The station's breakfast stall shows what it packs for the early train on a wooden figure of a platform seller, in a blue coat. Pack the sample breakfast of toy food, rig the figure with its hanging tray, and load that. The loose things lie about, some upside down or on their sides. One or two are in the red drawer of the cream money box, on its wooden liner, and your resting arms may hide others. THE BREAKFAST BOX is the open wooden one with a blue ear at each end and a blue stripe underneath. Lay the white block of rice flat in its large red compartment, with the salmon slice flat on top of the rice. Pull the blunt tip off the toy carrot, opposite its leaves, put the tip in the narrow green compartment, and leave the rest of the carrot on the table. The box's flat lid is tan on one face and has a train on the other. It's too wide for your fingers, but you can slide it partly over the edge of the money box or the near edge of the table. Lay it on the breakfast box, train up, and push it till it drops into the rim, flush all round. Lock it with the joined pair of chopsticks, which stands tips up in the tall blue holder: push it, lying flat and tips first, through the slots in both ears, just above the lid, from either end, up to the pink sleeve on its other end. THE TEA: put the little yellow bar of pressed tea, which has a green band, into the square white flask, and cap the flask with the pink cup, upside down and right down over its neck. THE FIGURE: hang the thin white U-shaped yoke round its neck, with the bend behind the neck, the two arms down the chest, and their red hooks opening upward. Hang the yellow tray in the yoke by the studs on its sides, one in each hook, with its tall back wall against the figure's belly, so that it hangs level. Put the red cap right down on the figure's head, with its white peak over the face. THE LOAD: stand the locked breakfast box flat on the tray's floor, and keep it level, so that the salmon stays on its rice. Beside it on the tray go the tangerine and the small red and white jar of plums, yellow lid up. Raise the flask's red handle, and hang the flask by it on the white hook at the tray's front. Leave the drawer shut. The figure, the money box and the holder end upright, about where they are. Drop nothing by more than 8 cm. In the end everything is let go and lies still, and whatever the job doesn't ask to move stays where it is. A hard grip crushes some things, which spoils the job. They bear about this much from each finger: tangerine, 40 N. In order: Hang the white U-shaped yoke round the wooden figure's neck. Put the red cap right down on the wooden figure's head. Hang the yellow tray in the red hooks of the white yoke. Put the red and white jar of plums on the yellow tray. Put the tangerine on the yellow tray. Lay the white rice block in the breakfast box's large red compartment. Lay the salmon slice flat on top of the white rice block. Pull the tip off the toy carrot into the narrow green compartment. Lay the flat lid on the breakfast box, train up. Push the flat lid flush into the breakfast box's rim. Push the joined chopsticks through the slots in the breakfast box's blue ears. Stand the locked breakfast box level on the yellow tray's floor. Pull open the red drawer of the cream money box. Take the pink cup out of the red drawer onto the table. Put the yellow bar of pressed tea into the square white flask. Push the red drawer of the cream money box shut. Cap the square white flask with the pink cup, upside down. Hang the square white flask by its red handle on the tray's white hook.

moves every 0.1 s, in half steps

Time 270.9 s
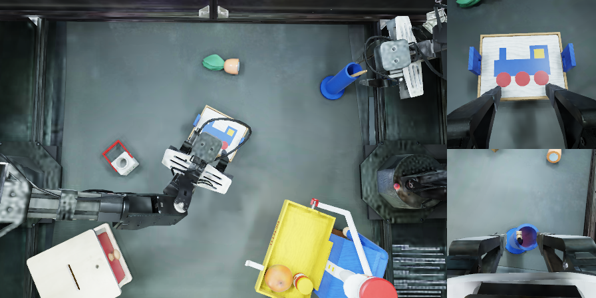C583 R578670313450586502523515404036 L500695276531571563590499456054

R497504495
R497504495
R497504495
R497502495
R497502495
R497502495
R497504493
R497504493
R497502495
R499502496
R497502495
R497500495
R497502495
R497502495
R497502495
R499502496
R497502495
R497502495
R497502495
R497502495
R497502495
R498502498
R497502495
R499502496500500502464
R497502495500500502464
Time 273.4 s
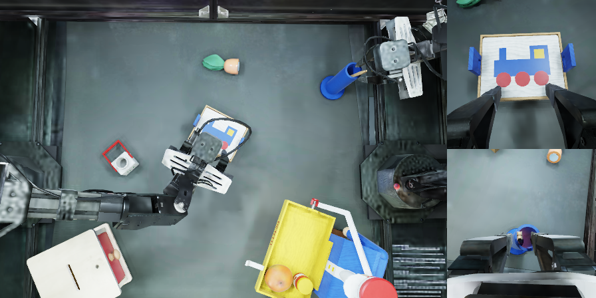C583 R578670313449586501523515404014 L500695276531571563590499456054

R499502496500500500479
L498502502
L498502502
hold
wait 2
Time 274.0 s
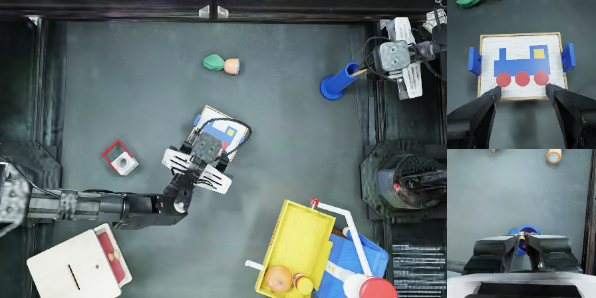C583 R578670312449586502522515404005 L500695276531571563590499456054

hold
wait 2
R498496500496500499496 L496492497
R497492504494500499496 L495480493
R498482512488500498496 L488458488512506500500
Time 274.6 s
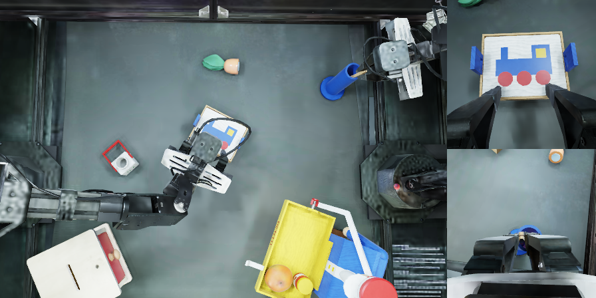C583 R578670312450586499523512403005 L499694276530571564590501457054

R497470520483500495496 L486432486527512496500
R494448521483500495496 L486434486546526493500
R494432521486500498496 L486448488556536491500
R495414515492500499496 L487456492561544488500
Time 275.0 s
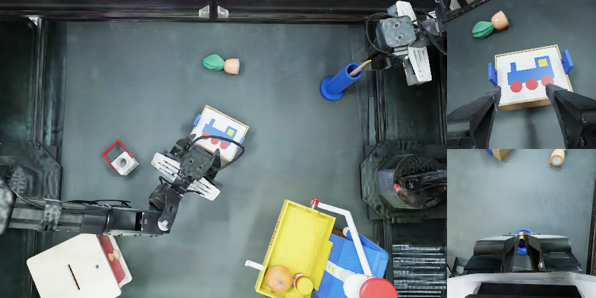C583 R577662314452587489522500403005 L496686276541551575584511447054

R498404512 L487456496559546485500
R499392508 L488454496556552483500
R499384506 L487456496552558482500
R494378501512498504496 L483454495542562479495
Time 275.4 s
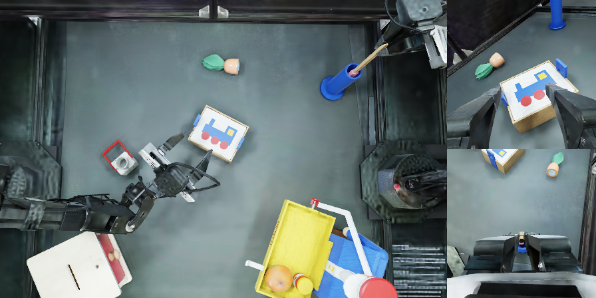C583 R577645315453587488522498402005 L494680277568522570566523428053

R489376494517496505496 L478454500533564475495
R465402476540492515496 L475454502517566472495
R446428459557486522496 L471456501507568471500
R434446446566482527496 L468456499497568471500
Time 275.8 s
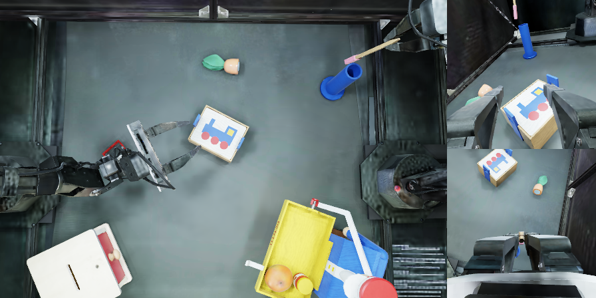C583 R571630310446584506527523407005 L491673279592503540539519410049

R430456444566478531496 L466456496488570474500
R423462439563474535496 L464458494483572479495
R418466434559472538496 L465460492482574485495
R406476422556466542496 L465462490489576494495
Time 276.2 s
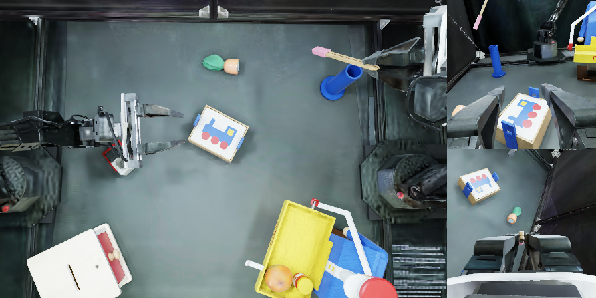C583 R557624298428565524533563429005 L486666280600493501501504400044

R399486414556462544496 L469460491496578499500
R388508404552460541496 L471464491509576508500
R383528400548460538496 L475472490520572513500
R383556398542462529496 L481482493522554512500
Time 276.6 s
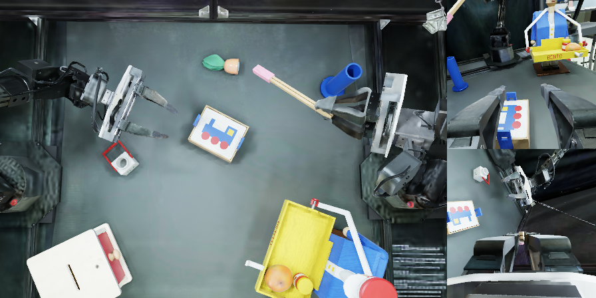C583 R540625282411541520530586458005 L482661280593497463463505407042

R388574404537466522496 L487488494519538509500
R397590414535474512496 L495492493509522506500
R407594424529482507496 L501494494504510503500
R421584436528488505496 L503494494
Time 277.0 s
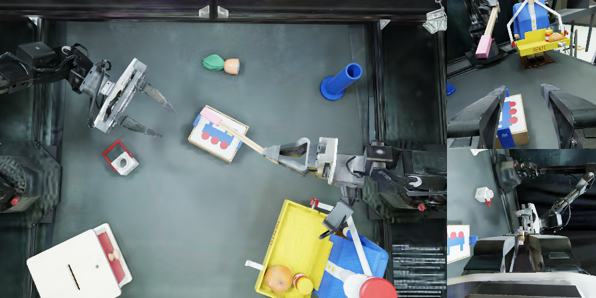C583 R520642263405529509528595486005 L480660280585506448448510415042

R430570444526490504496 L503492496
R449546463519494505496 L505492497
R466530474515498505496 L505492497
R481512491510500504496 L505492497
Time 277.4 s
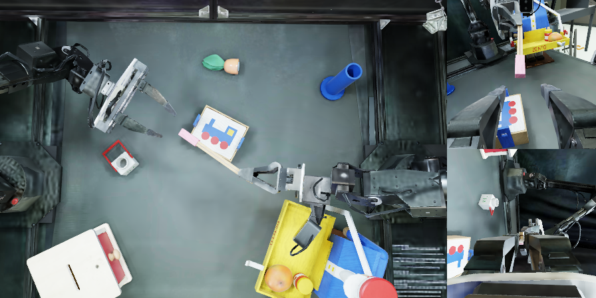C583 R512651256404527508527596498005 L480660280585506448448510415042

R490502498 L505492497
R495496503 L505492497
R497494504 L502492498
R495492503 L503494496
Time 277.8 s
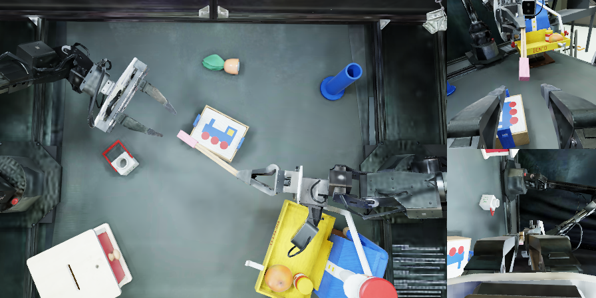C583 R512652256404527508528596499005 L480660280585506448448509415042

R495492503 L501494496
R495492503 L501496496
R495490503 L502494498
R495492503 L502494498
R497492504 L501496496
R496490501 L501496496
R495492503 L501496496
R495490503 L501498496
R495490503 L501496496
R495492503 L501496496
R496492501 L501498496
R495490503 L501498496
R497490504 L501498496
R497494504 L501496496
R495492503 L501496494
R495492503 L501498496
R497490504 L501498496
R495492503 L501498496
R495492503 L501498496
R495492503 L501496496
R495492503 L507498493
R495492503 L514500488500502498500
R497492504 L528500478503504496500
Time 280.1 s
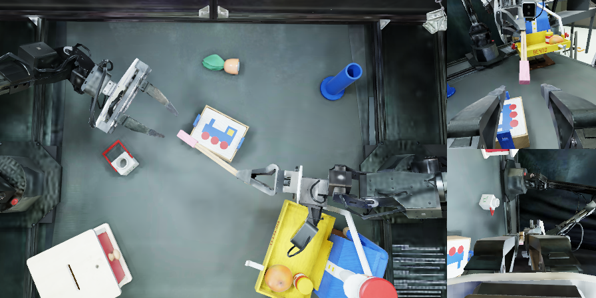C583 R512652256404527509527596500005 L481659280585505448448509415042

R497492504 L536502476
R498494502 L529502483
R497494504 L525502486504500499500
R497494504 L522504487
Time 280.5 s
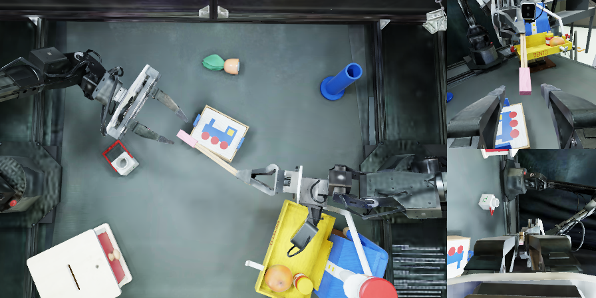C583 R512652256404527509527596500005 L486659276585505447447511416042

R498494502 L523504486502502498500
R497496504 L520502489
R497496504 L515502492503502496500
R498494502 L515502492
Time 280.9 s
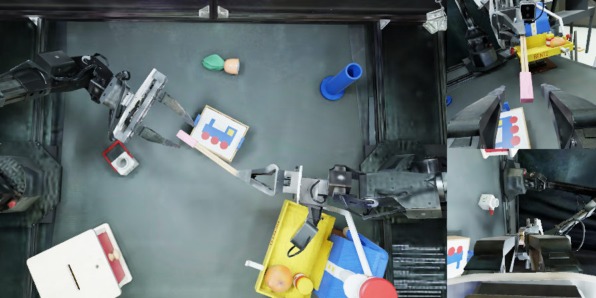C583 R512652256404527509527596500005 L489659275584504447447512416042

R497494504 L516502490
R497494504 L516502488
R497494504 L511502492
R498494502 L507502497
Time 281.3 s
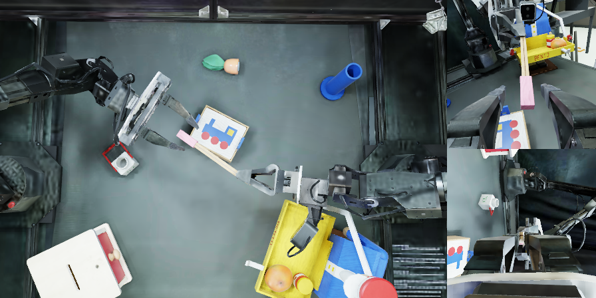C583 R512652256404527509527596500005 L491659273584504446446512416042

R498494502 L504504499
R497494504
R498494502
R498494502
R498494502
R498494502
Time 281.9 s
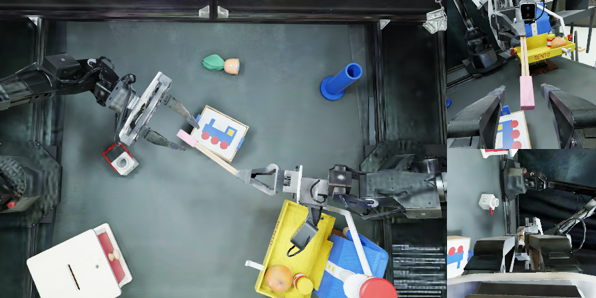C583 R512652256404527509527596499005 L491660273584504446446513417042

R498494502
R498494502
R498494502
R498494502
R498494502
R498494502
R498494502
R498494502
R498496502
R498494502
R498494502
R498494502
R498494502
R498494502
R498494502
R498494502
R498496502
R498494502
R498494502
R498494502
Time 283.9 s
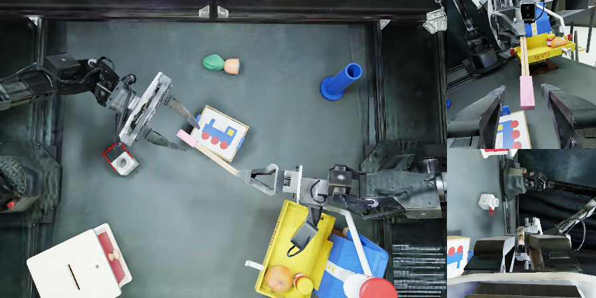C583 R512652256404527509527596500005 L491660273584504446446513417042

R498494502
R498494500
R498496502
R500496502
hold
R500496502
R500496502
R500496502
R500496502
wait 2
L500498500502500500465
L500500500502500500465
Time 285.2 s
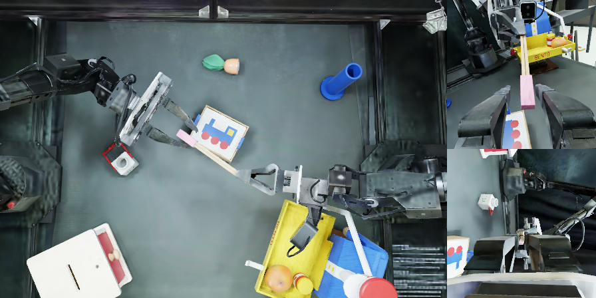C583 R511652256404527509527596500005 L491660273584504446446513417022

L500500500502500500478
R498496500 L500496500500500498493
L500498500500500500493
L500498500500500500493
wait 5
R500500500500500500518
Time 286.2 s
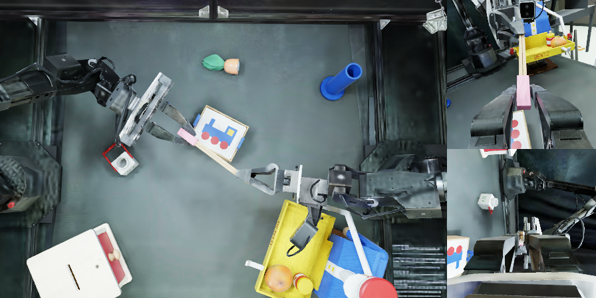C583 R511652256404527509527596500007 L491660273584504446446513417014

R500498500500500502518
R500500500500500500513
hold
R502506500
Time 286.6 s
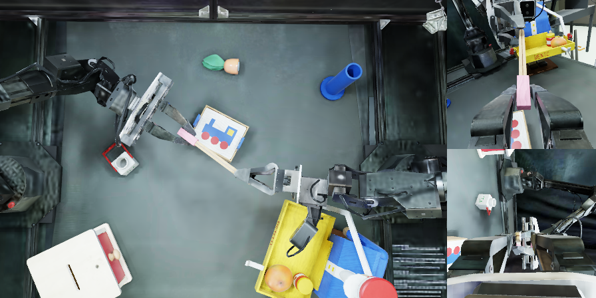C583 R511651256404526509526597499022 L491660273584504446446513417014

R502504500
R502504500
R502506500
R502504500
R502504500
R502504500
R504506501
R504506501
R504506501
R504506501
R502504500
R502506500
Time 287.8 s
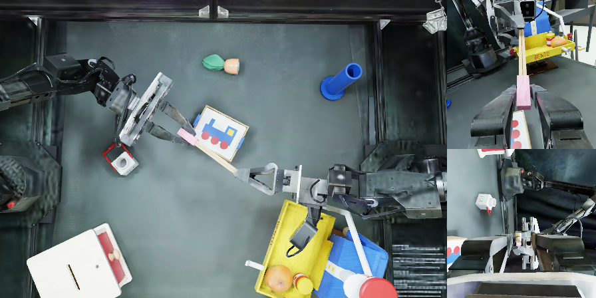C583 R511651256404526509526597499022 L491660273584504446446513417014

R502506500
R502506500
R504504501
R502504500
R502504500
R502504500
R502504500
R502504500
hold
R502504500
R502504500
R504504501
R502504500
R502504500
hold
R514502500
R525498498
R553494497
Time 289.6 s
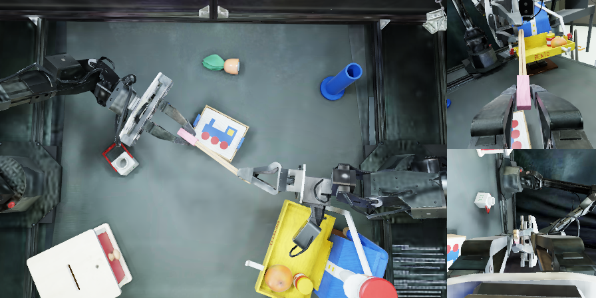C583 R513649256404525510525597500022 L491660273584504446446513417014

R576492492
R579514535496514497500
R572542579494528497500
R555564621498540498500 L485498491
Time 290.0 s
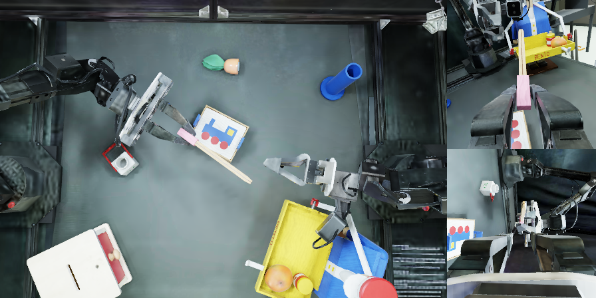C583 R525650264405525519524597496022 L491660273584504446446513417014

R546572641500546498500 L470496485500498502490
R538574640501544496500 L426496480499494508490
R537574634501540494500 L390498482500490514490
R528560598503530494500 L366500516497488518490
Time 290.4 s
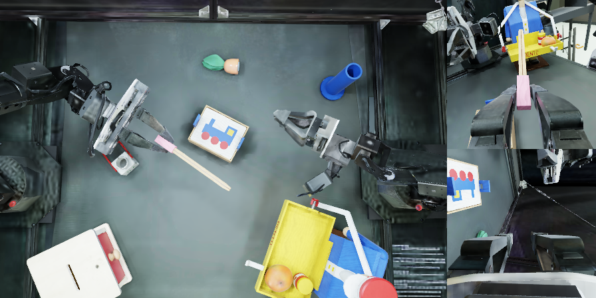C583 R531660288413524543522597489022 L478658269585508448448511415014

R523546567503520494500 L360502548497488520490
R514530529501508494500 L369516582495488519490
R510522512499504496500 L380524598495490517490
R508518503 L407556606495492515490
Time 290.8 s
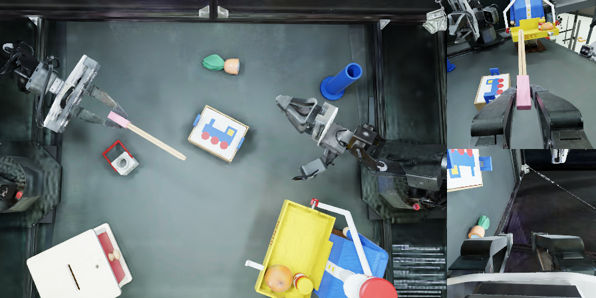C583 R532663294416524549522597489022 L458659281587515454452505412014

R506516499 L431584610497492516490
R506516499 L470616594498494514490
R508516499 L496634583498494512490
R507516497 L515638567498496510490
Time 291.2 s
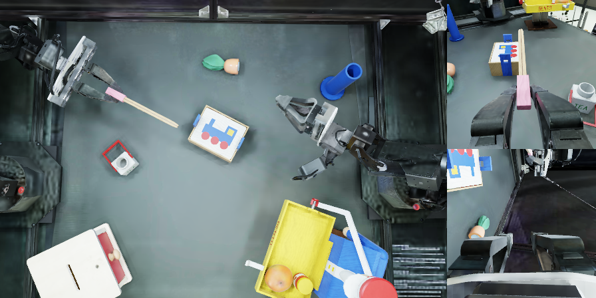C583 R532663294416524549521597489022 L451679299588522457457498410014

R508516499 L520634560499496508490
R508516499 L519600542
R508516499 L516572525
R507516497 L510536512
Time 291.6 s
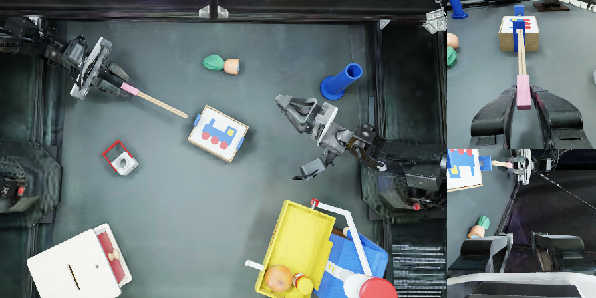C583 R532663294416524549521597489022 L454695306588524459458496409014

R508518499 L503518505
R508516499 L502506500
R508516499 L502504498
R507518497 L502504500
R508518499 L500506498
R508516499 L500504498
R508516499 L500504498
R508516499 L501504496
R508518499 L500504498
R506516499 L500504498
R508518499 L500504498
R508516499 L501504496
R508516499 L500504498
R508518499 L500504498
R508518499 L501504496
R508516499 L500504498
R508516499 L500504498
R508518499 L500504498
R508518499 L500504498
R508518499 L500504498
R506516499 L500504498
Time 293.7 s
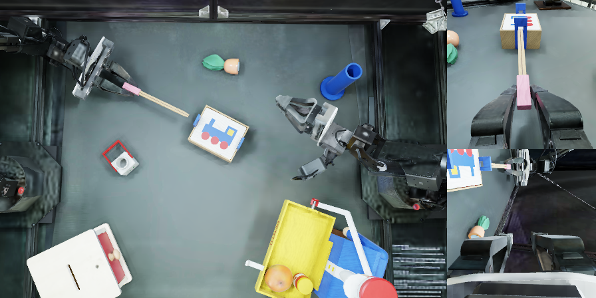C583 R532663294416524549521597489022 L454696307588524459459496409014

R508516499 L500504498
R506512499
R506510501
R504510499
R506512499
R506512501 L504500499499500504490
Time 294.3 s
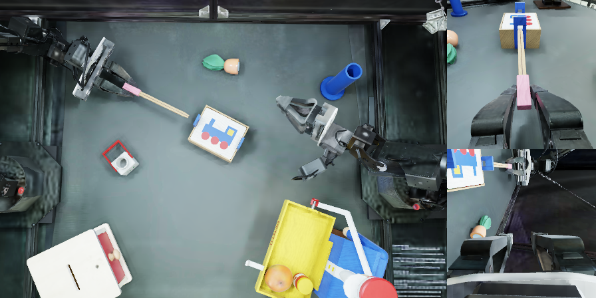C583 R533664294416525549522597489022 L454697307588524459458497409014

R504510499 L506500501499502506490
R504508499 L508498503499502508490
R504508499 L508494503499502508490
R504510501 L505492505
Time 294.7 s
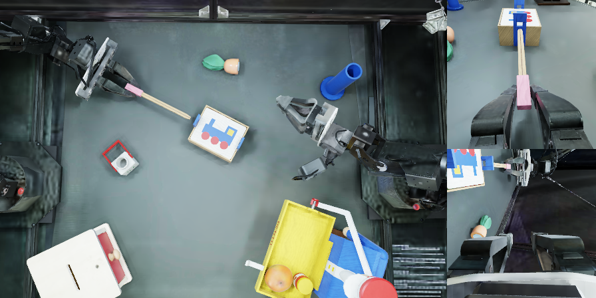C583 R533664294416525549522597488022 L455697307586527457457494410014

R504510499 L503492505
R504510499 L504492503
R504508499 L506492501
R504510499 L513492496
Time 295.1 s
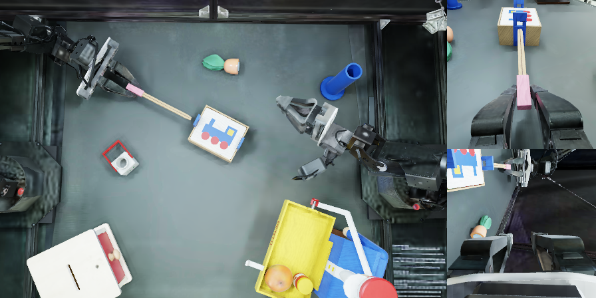C583 R533664294416525549522597489022 L456698307586528456456494410014

R504510499 L517490497
R504510499 L515492494
R504510499 L513492494
R504508499 L513492494
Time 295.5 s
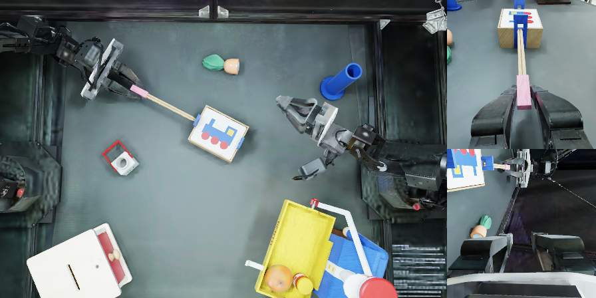C583 R533664294416525549522597489022 L458697306586528456456494410014

R504510499 L513492494
R504510499 L511494494
R504510499 L509494493
R504510499 L505492493
